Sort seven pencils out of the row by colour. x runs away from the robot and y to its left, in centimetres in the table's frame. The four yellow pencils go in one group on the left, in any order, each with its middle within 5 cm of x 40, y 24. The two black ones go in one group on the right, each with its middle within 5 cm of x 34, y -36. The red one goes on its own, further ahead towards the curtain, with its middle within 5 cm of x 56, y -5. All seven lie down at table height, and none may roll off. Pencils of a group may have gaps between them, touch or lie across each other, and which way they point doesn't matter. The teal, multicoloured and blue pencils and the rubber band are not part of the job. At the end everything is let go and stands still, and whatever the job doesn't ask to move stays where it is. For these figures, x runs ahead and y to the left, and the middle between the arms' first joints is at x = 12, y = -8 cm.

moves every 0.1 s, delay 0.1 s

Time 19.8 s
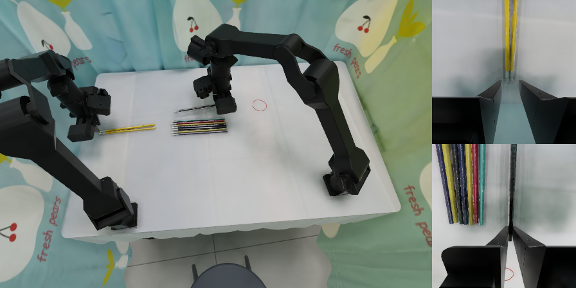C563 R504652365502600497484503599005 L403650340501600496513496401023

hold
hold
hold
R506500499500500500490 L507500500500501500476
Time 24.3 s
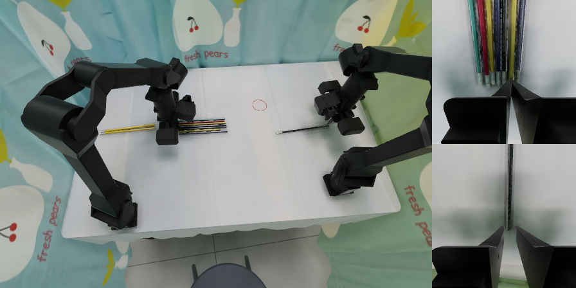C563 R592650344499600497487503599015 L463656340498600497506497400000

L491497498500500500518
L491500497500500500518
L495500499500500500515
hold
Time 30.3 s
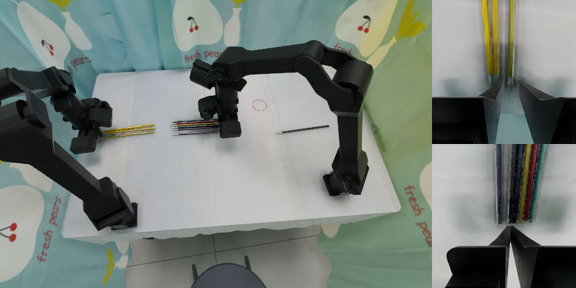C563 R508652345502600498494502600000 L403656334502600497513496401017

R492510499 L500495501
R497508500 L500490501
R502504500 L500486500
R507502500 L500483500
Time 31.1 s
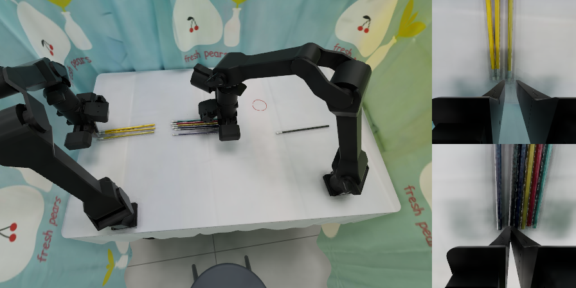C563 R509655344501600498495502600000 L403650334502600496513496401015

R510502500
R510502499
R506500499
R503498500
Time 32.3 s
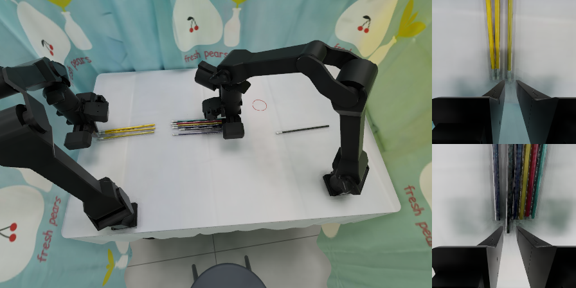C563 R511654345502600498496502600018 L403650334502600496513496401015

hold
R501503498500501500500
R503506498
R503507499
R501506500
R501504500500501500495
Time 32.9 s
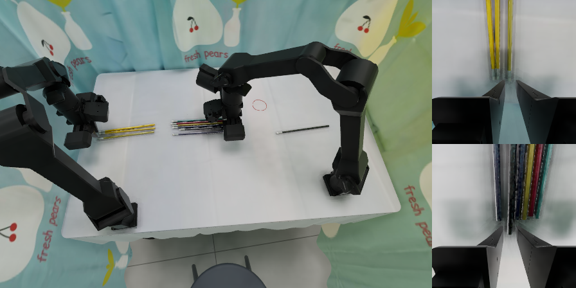C563 R512656344502600498496502600018 L403650334502600496513496401015

R500501500500501500495
R500500500500501500495
R499500500500500500495
R500500501500500500495
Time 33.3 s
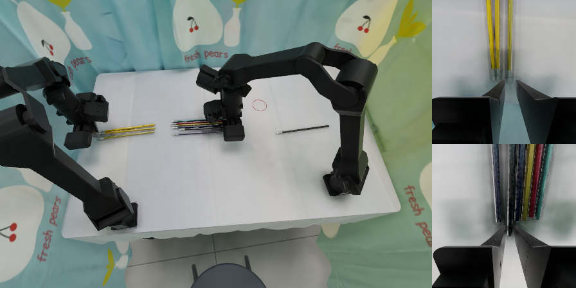C563 R512657344502600498497502600009 L403650334502600496513496401015

R501500500500500500496
hold
hold
R500496500500500500508
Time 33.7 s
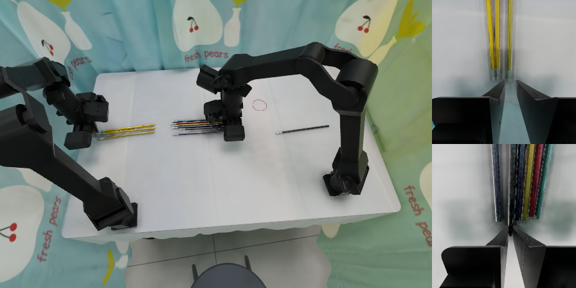C563 R512657344502600498497502600005 L403650334502600496513496401015

R500492500
R499487501
R499483500
R500486500
R500491500
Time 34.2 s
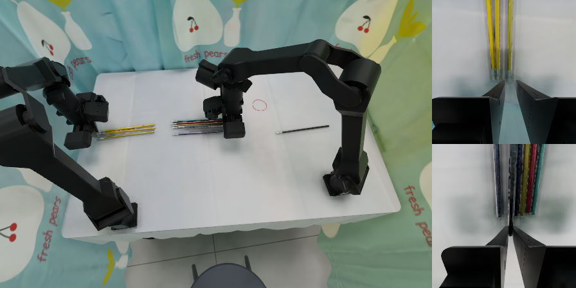C563 R512652345502600498497502600005 L403650334502600496513496401015

R500496500
R499497501
hold
hold
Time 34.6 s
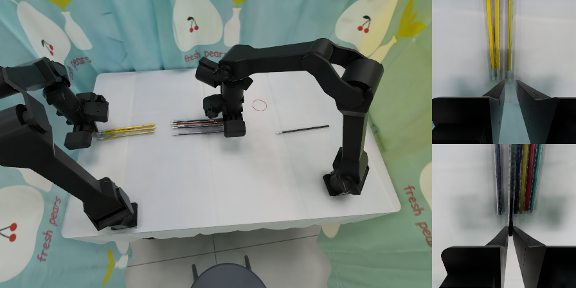C563 R512651344502600498497502600005 L403650334502600496513496401015

R506499501501500500490 L506500502500500500485
R513499501 L514500504500500500485
R530500503500499500496 L529500506500501500500
R542500505 L539500507
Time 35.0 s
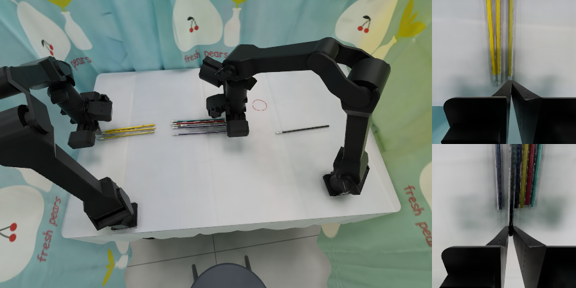C563 R516650345502600498497502600005 L407650335502600496512496401000

R554501505500498500496 L551501510500502501500
R561500506500497501496 L558501512
R569500506500497500496 L563501513500502500500
R573500506500497500496 L565500513
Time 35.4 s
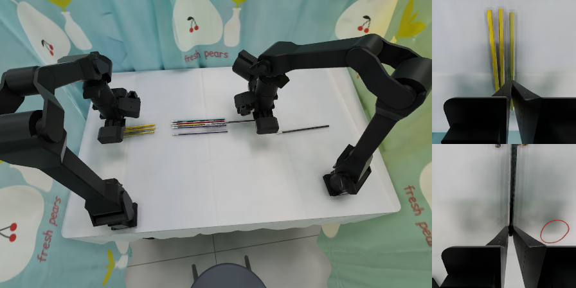C563 R538650347501600498494502600005 L427650339500600496510496401000

R574500506 L564500513500502500500
R574500506500497500496 L562500513
R571501506500497500496 L554501511500502500500
R567501506500497500496 L547501510
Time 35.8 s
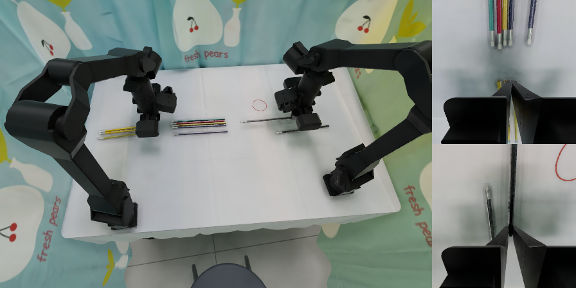C563 R564649348500600497492503600005 L449650343499600497507497400000

R557506504 L533501506
R549509505500498500496 L522500504
R534512503 L510500502
R523514502 L503500502
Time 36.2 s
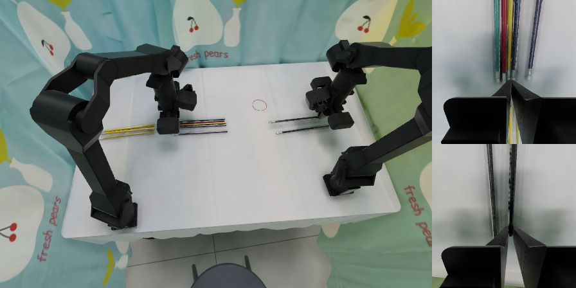C563 R589652350499600497488503599005 L464651346498600497506497400000

R510512500
R503509499
R499504500
hold
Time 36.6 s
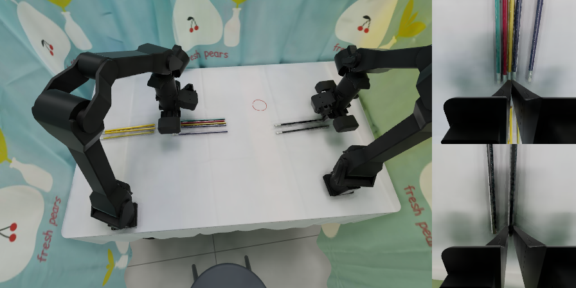C563 R593656350499600497487503599005 L464651346498600497506497400000

hold
hold
R500500500500499500514 L503503500
R500500500500499500512 L506505500500501500500
R500500500500499500511 L509509500
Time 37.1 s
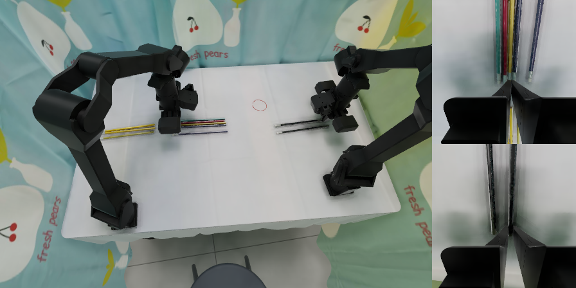C563 R593656350499600497487503599013 L465651346498600497506497400000

L511512501
R500495500 L508511500
R500491500 L504509498
R500486501 L497505498
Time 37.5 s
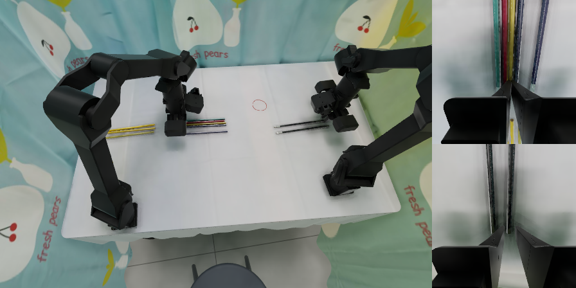C563 R593655351499600497487503599016 L468655346498600497505497400000

R500483500 L493501499
R500487501 L490501498
R500494501 L490502498
L490502498
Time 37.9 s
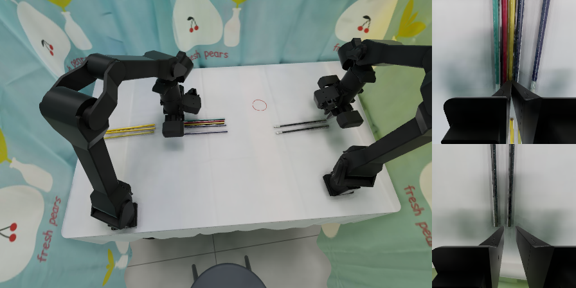C563 R593650351499600497487503599016 L466656346499600497506497400000

L490501498
L490502497
L490502498
L494499499
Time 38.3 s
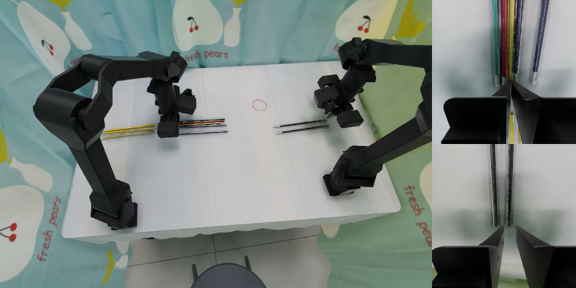C563 R593650351499600497487503599016 L463656346499600497506497400000

L497498498
L495497499
L492496500
L491497500500500500518
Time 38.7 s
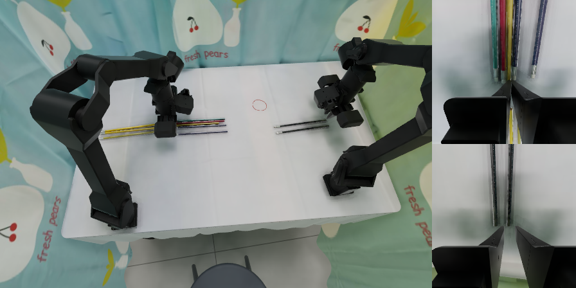C563 R593650351499600497487503599016 L460655345498600496506496400000

L491499501500500500518
L495500499500500500515
hold
hold
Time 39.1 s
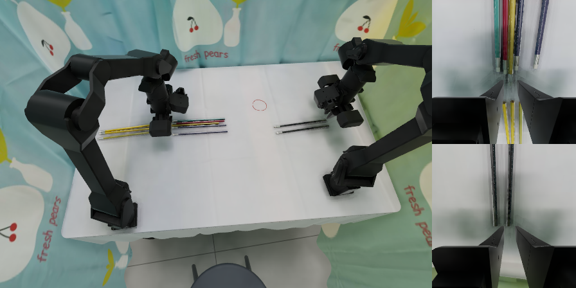C563 R593650351499600497487503599016 L457654346499600496506496400018

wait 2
L499503500
L498505501
L499506501
L500507500
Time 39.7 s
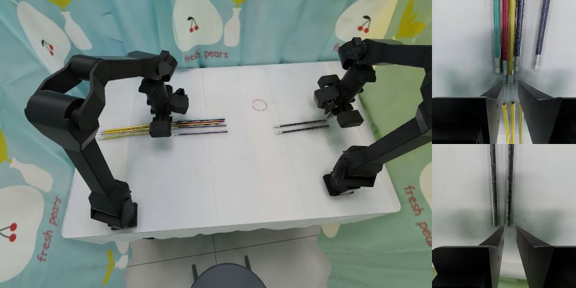C563 R593650351499600497487503599016 L457655346499600497506497400018

L500505500500500500495
L500502499500500500495
L500501499500500500495
L500501499499500500495
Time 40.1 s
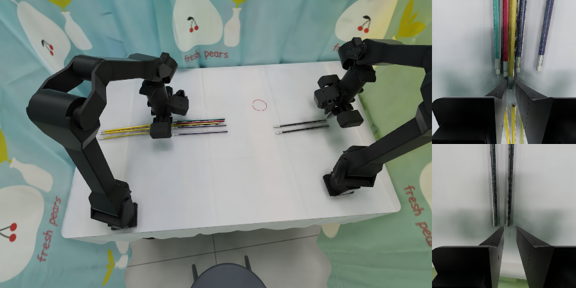C563 R593650351499600497487503599016 L457657346499600497506497400011

L500500500500500500495
L500500501500500500495
L500500500500500500495
hold
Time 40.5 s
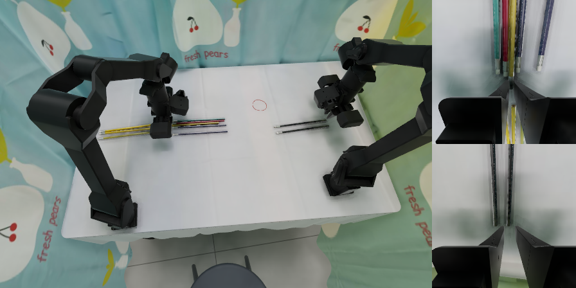C563 R593650351499600497487503599016 L457657346499600497506497400004

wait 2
L499496500500500500508
L500492500
L500487500
L500484500
L500487500
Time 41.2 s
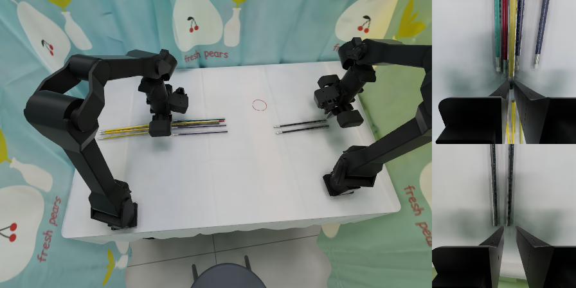C563 R593650351499600497487503599016 L457654346499600497506497400004

L501491501
L501496501
L500498500
hold
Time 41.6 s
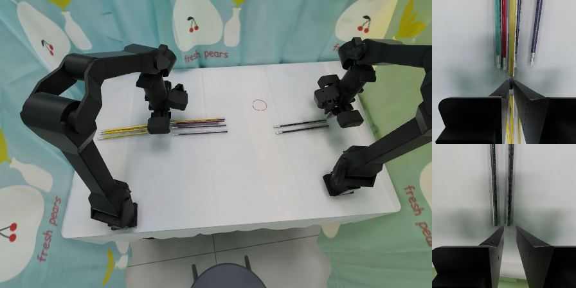C563 R593650351499600497487503599016 L457651346499600497506497400004

hold
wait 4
R494500499500501500485 L494500499500500500490
R488499499500501500485 L488500497
R475500499 L475500492500499500496
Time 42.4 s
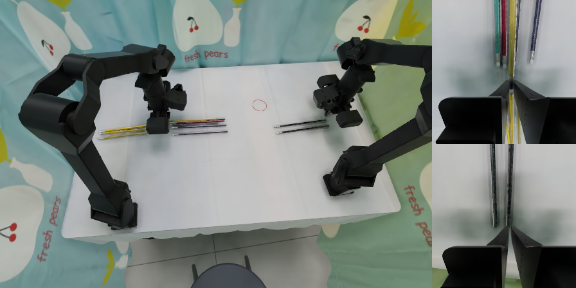C563 R592650351500600497487503599002 L456650345499600497506497400004

R466501499 L466500489
R454500499500502500500 L455501485500498500496
R447500499 L449500483500498500496
R438500499500503500500 L445500482500497500496
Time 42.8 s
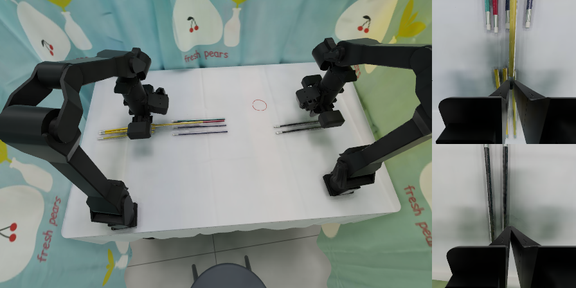C563 R577650351500600497488503599000 L441650341500600497508497400004

R435500499500503500500 L443500482
R432500499500503500500 L444501482500498500496
R431501499 L446502483500498500496
R431500498500502500500 L453505485
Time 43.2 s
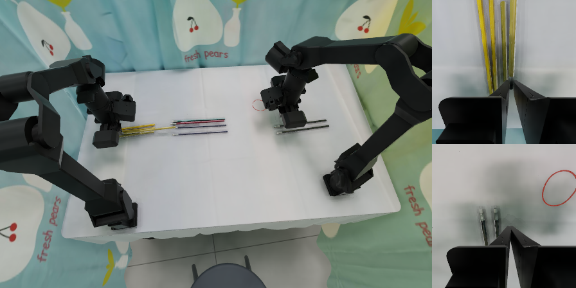C563 R551650351501600498491502600000 L419650334501600497511496401004

R432500499501503500500 L459509487500498500496
R437500499 L472512491
R441501499500502500500 L481513493
R451501499 L491511497
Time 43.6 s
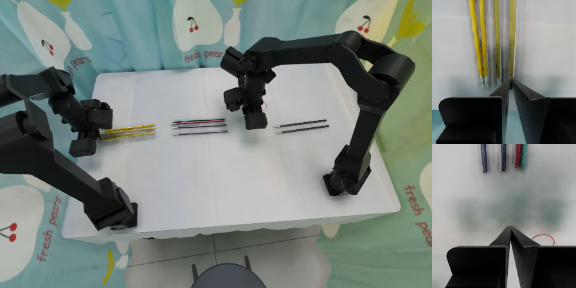C563 R524650351501600499494502600000 L405654330501600497514497401004

R458501499 L497508499
R472501500500501500500 L500504500
R481500500
R492500500
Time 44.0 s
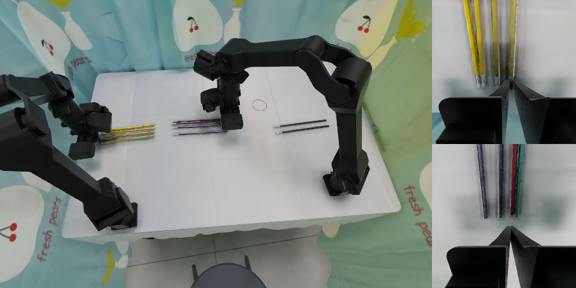C563 R510651351502600499495501600000 L403656329501600497513497401004

R497501500
hold
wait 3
R498503500 L501500501500500500514
R494505501 L501500500500500500512
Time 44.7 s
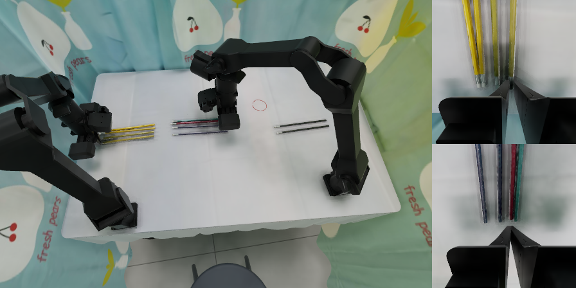C563 R508651351502600499495502600000 L403656329502600497513496401004

R490510499 L500495500500500500511
R488511500 L500491500
R492511500 L499482502
R496508499 L500477500
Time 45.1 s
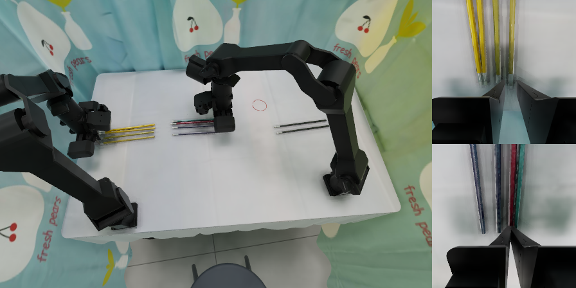C563 R505655351502600499495502600000 L403654330502600497513497401015

R503504499 L500474500501500500535
R508502499 L501474500500500500535
R510502499 L500480499500500500521
R511502499 L499485500
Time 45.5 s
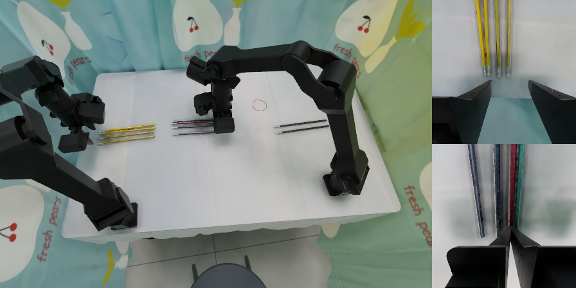C563 R505655351500600499496501600000 L403644329502600497513496401050

R511502500 L500492500
R510502500 L500497500
R510502500
R511502499
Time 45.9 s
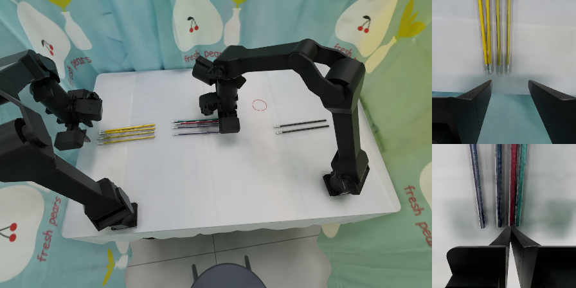C563 R509655350501600499496501600000 L403642330502600497513497401050

R507500499
R503498499
R500497501
R499496502
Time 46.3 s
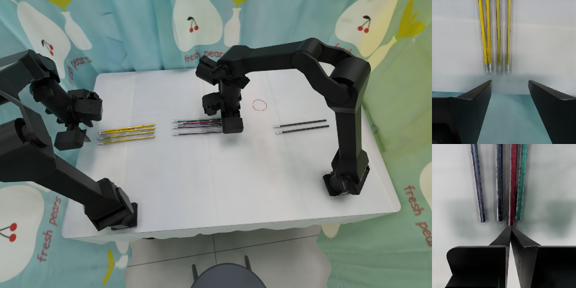C563 R511655350501600498496502600000 L403642330502600497513497401050

R497497503500500500518
R498499503500500500518
R499500501500500500515
hold
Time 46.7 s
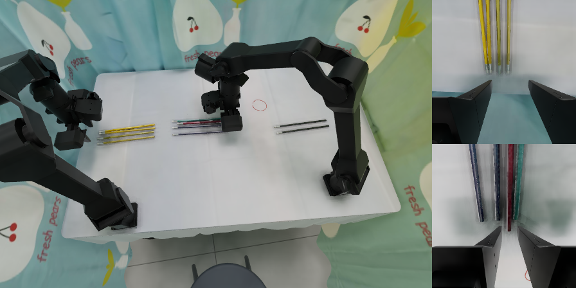C563 R511654351502600498496502600020 L403642330502600497513497401050

hold
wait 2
R500503499
R501506499
R501507499
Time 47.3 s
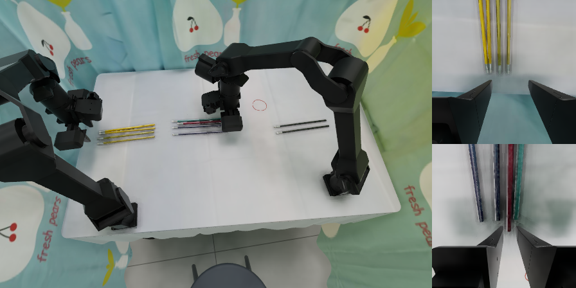C563 R511655351502600498496502600018 L403642330502600497513497401050

R500507499
R500504500500500500495
R500501501500500500495
R500500500500500500495
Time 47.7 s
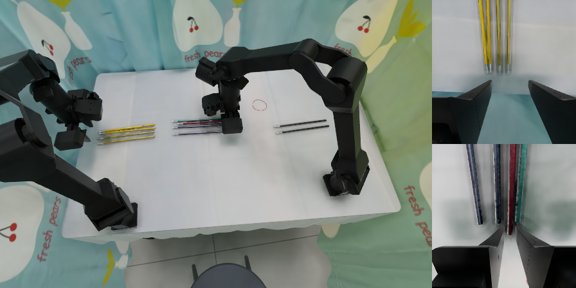C563 R511657351502600498496502600012 L403642330502600497513497401050

R500501500500500500495
R500500500500500500495
R499499500500500500496
hold
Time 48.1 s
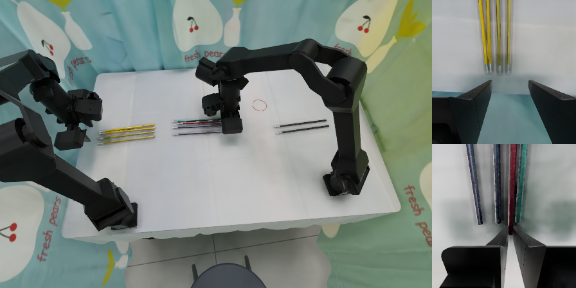C563 R511657351502600498496502600005 L403642330502600497513497401050

hold
R500496500500500500508
R500492500
R500487500
R500484500
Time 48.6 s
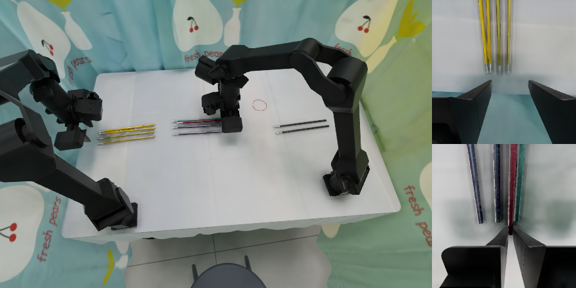C563 R511655351502600498496502600005 L403642330502600497513497401050

R500487500
R499490501
R500496500
R500498500
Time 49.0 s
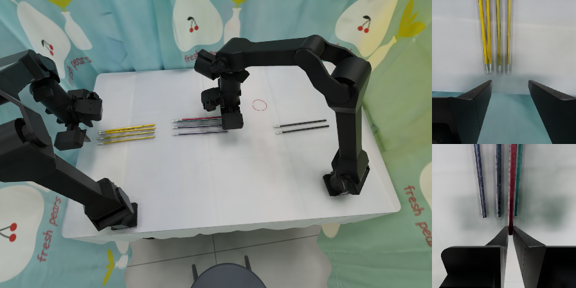C563 R511651351502600498496502600005 L403642330502600497513497401050

hold
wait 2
R501500509500505500490
R501500516500509500495
R502501530500517500496
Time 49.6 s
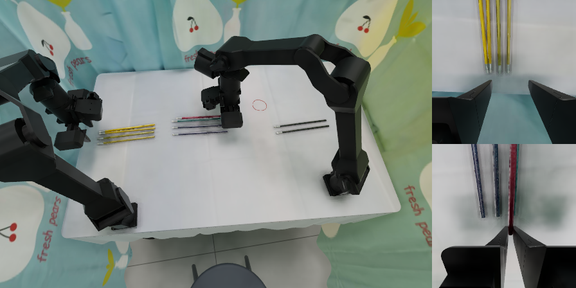C563 R511650353502600498499502600005 L403642330502600497513497401050

R502502539500523500496
R503504544500526500496
R503508544500526500496
R502511534500520500496
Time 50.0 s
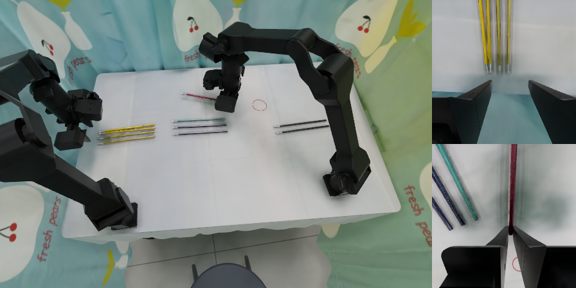C563 R512652368502600498530501595005 L403642330502600497513497401050

R501511525500514500496
R500510511500506500496
R500507503
R500504500
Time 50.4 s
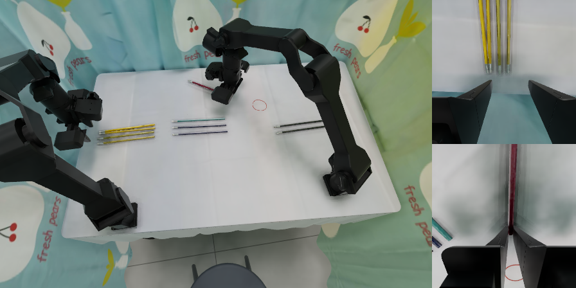C563 R513656377502600498546501589005 L403642330502600497513497401050

hold
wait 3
R501500499500500500514
R500500500500500500512
R500501500500500500511
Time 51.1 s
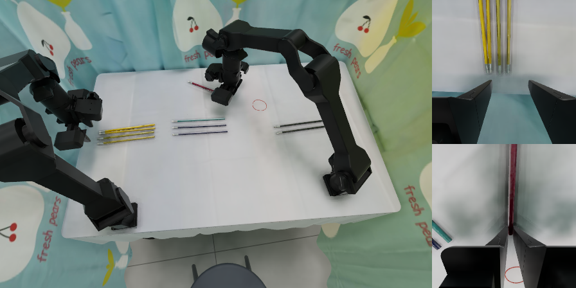C563 R513657376502600498546501589013 L403642330502600497513497401050

hold
hold
hold
hold
